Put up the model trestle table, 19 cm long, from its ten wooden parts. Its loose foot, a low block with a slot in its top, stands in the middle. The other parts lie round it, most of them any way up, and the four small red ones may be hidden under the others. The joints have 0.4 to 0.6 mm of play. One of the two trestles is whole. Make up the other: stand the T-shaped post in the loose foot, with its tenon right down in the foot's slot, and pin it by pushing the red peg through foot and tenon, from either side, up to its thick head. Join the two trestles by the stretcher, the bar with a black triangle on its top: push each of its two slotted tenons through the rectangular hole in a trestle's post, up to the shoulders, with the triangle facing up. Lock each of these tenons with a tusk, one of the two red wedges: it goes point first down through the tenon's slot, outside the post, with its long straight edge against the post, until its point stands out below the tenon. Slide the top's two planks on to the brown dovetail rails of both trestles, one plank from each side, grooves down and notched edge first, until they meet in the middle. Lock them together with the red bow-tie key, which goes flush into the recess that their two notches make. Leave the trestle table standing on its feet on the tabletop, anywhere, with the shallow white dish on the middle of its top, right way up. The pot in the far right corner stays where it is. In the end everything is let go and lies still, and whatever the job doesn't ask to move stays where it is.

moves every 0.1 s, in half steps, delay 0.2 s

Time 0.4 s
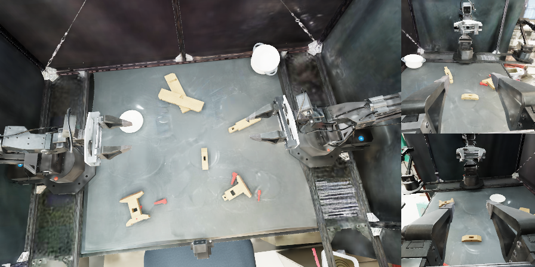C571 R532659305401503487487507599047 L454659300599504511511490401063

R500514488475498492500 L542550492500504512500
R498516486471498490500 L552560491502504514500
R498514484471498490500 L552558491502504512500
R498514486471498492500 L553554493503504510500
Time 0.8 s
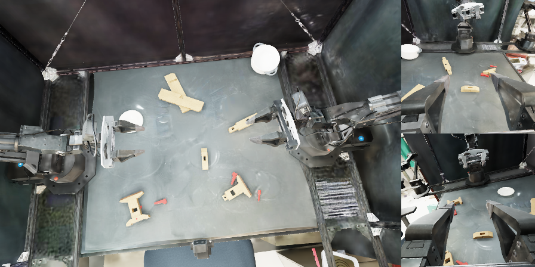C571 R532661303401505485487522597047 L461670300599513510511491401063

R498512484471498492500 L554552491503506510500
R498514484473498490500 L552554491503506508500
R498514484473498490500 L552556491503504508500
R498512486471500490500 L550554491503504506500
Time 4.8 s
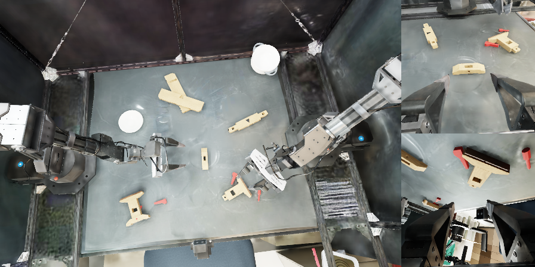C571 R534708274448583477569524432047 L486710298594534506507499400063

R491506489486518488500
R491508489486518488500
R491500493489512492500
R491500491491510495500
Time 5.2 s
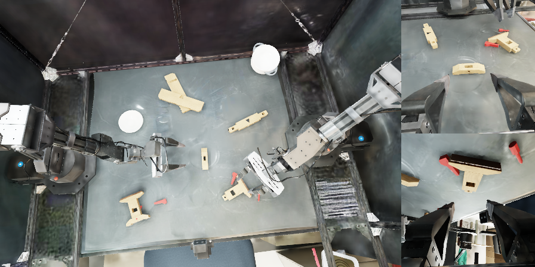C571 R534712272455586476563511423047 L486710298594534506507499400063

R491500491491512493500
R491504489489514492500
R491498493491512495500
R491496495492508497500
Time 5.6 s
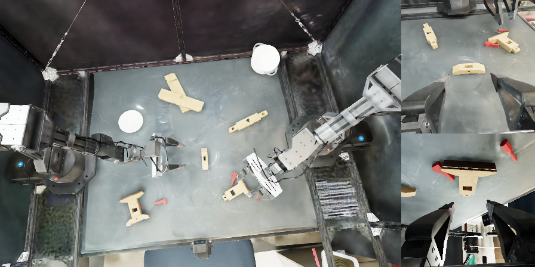C571 R535714271459588475557503418047 L486710298594534506507499400063

R491496495494508499500
R490494497496506501500
R490490497
R491488495
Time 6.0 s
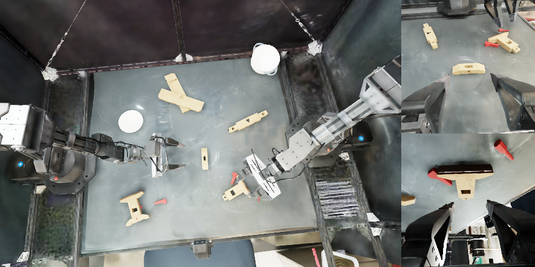C571 R535716271462589474553498415047 L486710298594534506507499400063

R491488495
R493490495
R494492497
R496494497
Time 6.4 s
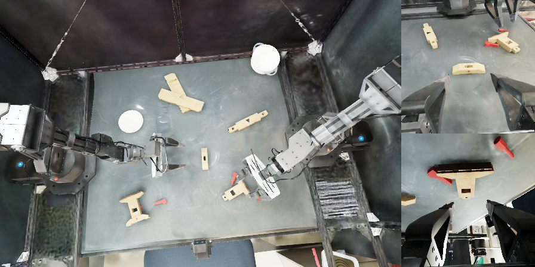C571 R534716271461588474552498415047 L486710298594534506507499400063

R498494500
hold
hold
hold
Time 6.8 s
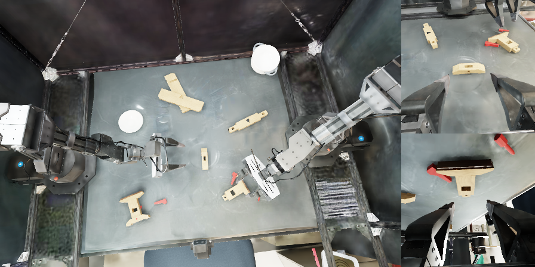C571 R534715270460588474552498415047 L486710298594534506507499400063

hold
R494510501503500496500
R486518498505500495500
R478536495512500489500
R477546493514502486500
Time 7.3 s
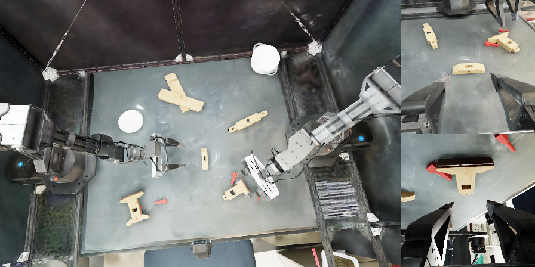C571 R533715270460588474552498415047 L486710298594534506507499400063

R477542493514500488500
R485538494510500489500
R489532494507500493500
R492530497505500495500
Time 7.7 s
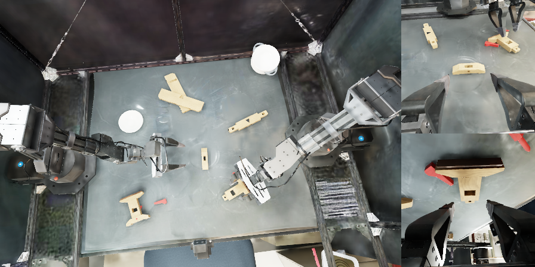C571 R528721269466592480552500414047 L486710298594534506507499400063

R494526497
R494520497503500496500
R496516499
R496516497
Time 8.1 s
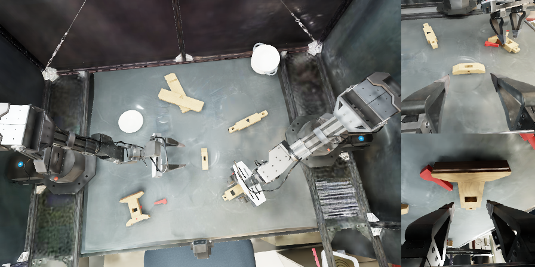C571 R527726268469593482552501414047 L486710298594534506507499400063

R496518499
R496518499
R500512500
R500506500
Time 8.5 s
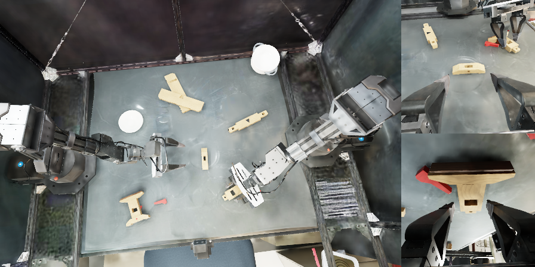C571 R526728268469594483552501415047 L486710298594534506507499400063

R500504502
R502504502
R501506504
R502504502
hold
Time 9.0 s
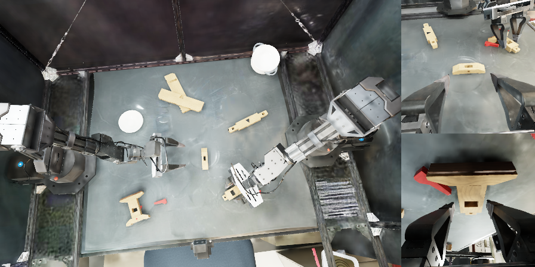C571 R526729267469594483552501415047 L486710298594534506507499400063

hold
hold
R502500500500500500460
R502500502500500500460
R500500500500500500467
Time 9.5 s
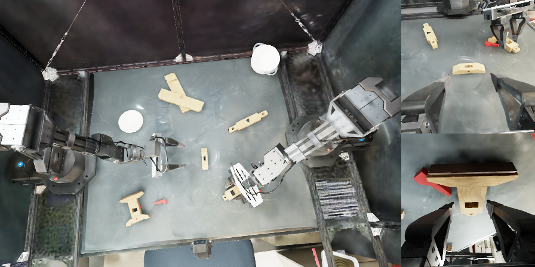C571 R526729268469594483552501414040 L486710298594534506507499400063

R502502500500500500467
R502500500500500500467
R502494500
R502488500
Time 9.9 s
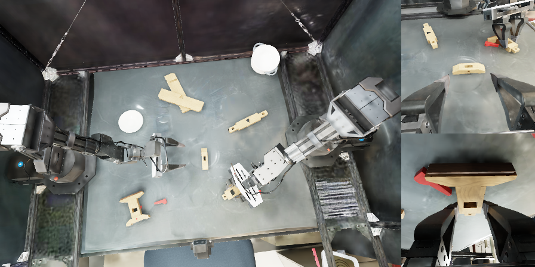C571 R525729268469594483552501414034 L486710298594534506507499400063

R502472502502496500490
R496456501503494505490
R490450503507486509490
R487454504511478512490
R483464506516470516490
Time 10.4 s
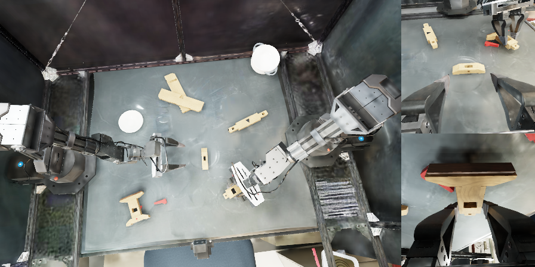C571 R526726269470594485553503415034 L486710298594534506507499400063

R481472509520466519490
R481476509522462519490
R484478510524460519490
R486480510524462517490
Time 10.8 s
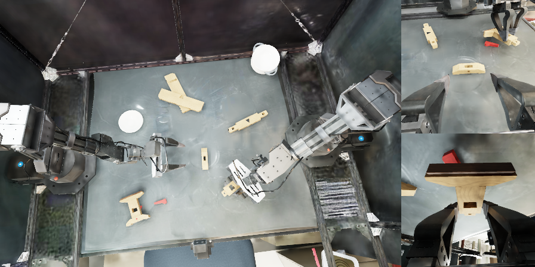C571 R523721271465593489565516426034 L486710298594534506507499400063

R488482512526460518490
R488484512526460518490
R488486512526460516490
R490486513528462516490
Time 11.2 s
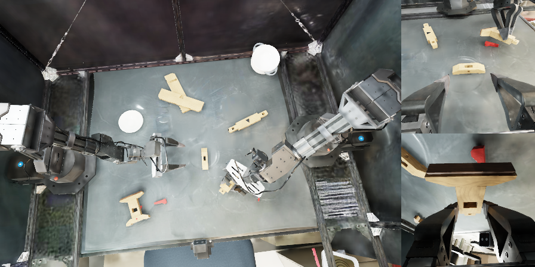C571 R521719274457590494577533445034 L486710298594534506507499400063

R490486515528462516490
R488486512528460514490
R488486512528460514490
R488486514530462514490
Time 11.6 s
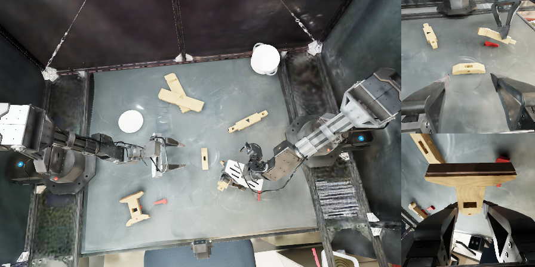C571 R518717276450587499583547469034 L486710298594534506507499400063

R488484516530462514490
R488486516531462512490
R488486514531462512490
R488488516531462512490
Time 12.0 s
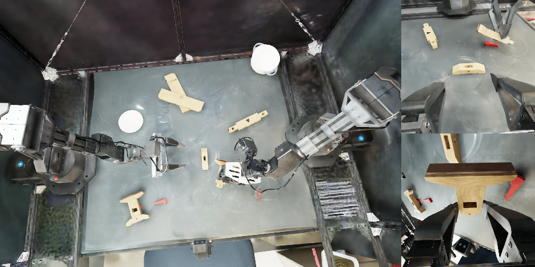C571 R516716279444583502583556496034 L486710298594534506507499400063

R485488518531462512490
R485488520533464513490
R485486520533466513490
R485486520533464511490
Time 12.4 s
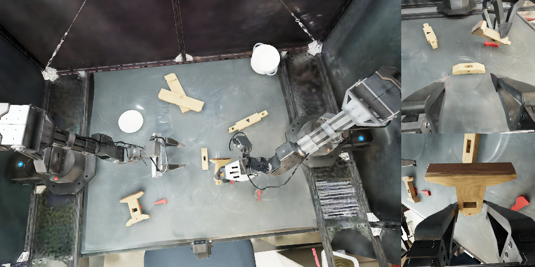C571 R514715281438578504577560524034 L486710298594534506507499400063

R483486522535464511490
R483488522535466511490
R485488520535466511490
R485490520535466509490
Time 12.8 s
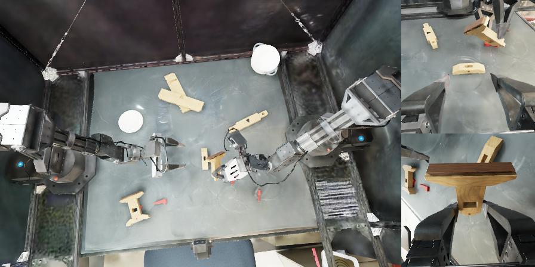C571 R512714284433574505566557550034 L486710298594534506507499400063

R485490520535466509490
R485490522535466507490
R485492520535466507490
R485494520535468507490
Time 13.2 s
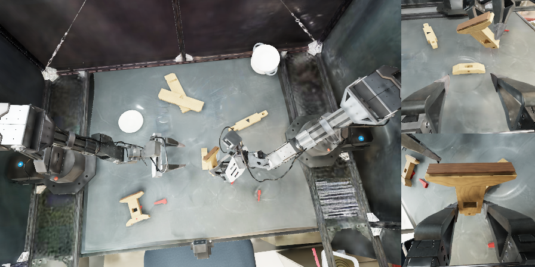C571 R509713287428569506551547572034 L486710298594534506507499400063

R485494522535468507490
R485494520537468507490
R487496520538468505490
R485498520538468505490
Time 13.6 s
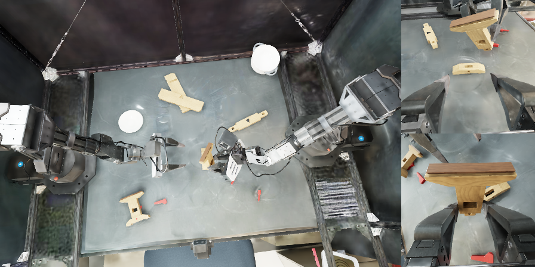C571 R507712291424565505534532588034 L486710298594534506507499400063

R485500522538468505490
R485500522538468503490
R487500522538470503490
R487504520534472503490
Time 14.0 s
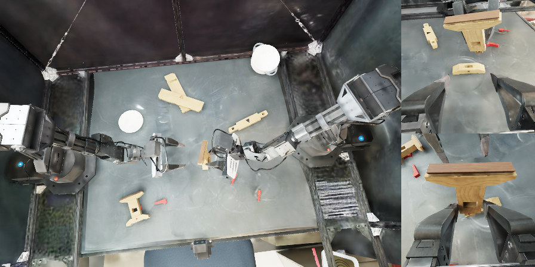C571 R504711295421561504515512598034 L486710298594534506507499400063

R487508518532474504490
R492510511520482503490
R497512508514490502490
R497514506510494501490
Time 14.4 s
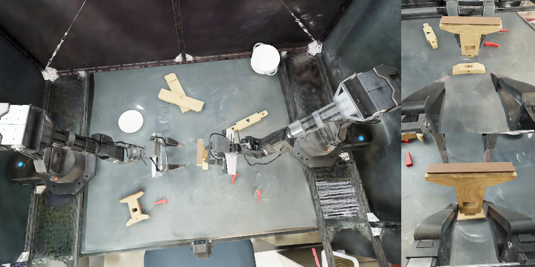C571 R502712298419559503499493600034 L486710298594534506507499400063

R497514506508494501490
R499512506506496501490
R499512506
R499512504
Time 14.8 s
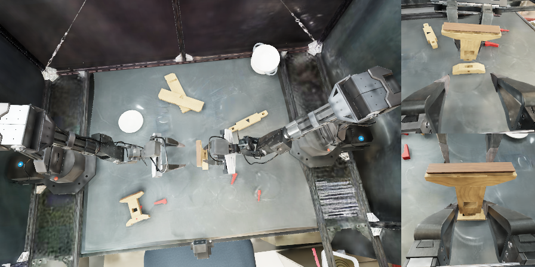C571 R502715299419558502494488599034 L486710298594534506507499400063

R500508502
R501504504
hold
hold
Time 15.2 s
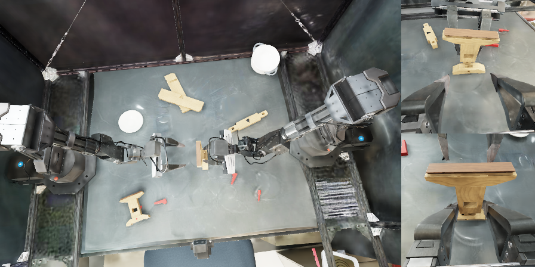C571 R501717299419558502493486599034 L486710298594534506507499400063

hold
R500500502
R502506500500500500490
R500506500500498500490
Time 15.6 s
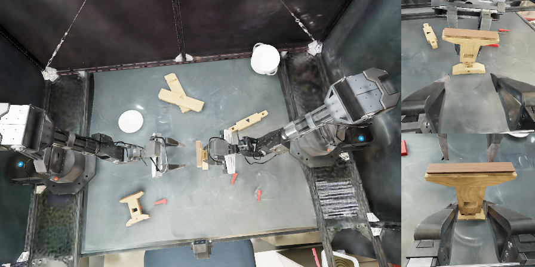C571 R501717299419558502493486599034 L486710298594534506507499400063

R502508498
R502508502
R502506502500498500490
R502504500
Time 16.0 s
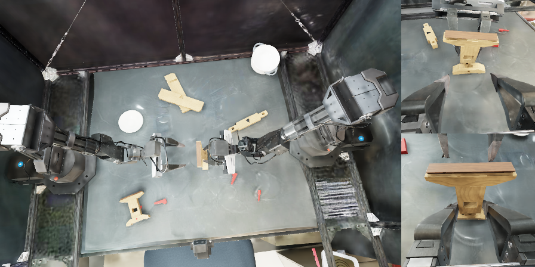C571 R502718299419558502492486599034 L486710298594534506507499400063

hold
hold
hold
hold
